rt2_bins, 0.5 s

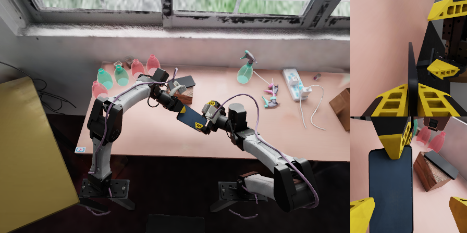R 305 -127 161, 59 70 -40, 81 -47 35, 93. L 329 -33 158, -24 -82 -52, -58 -30 75, 9. Camera -169 8 943, 51 -1 -86, 2 -100 2

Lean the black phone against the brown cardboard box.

0 125 136 120 140 164 189 121 100 156 132 127 60 122 255
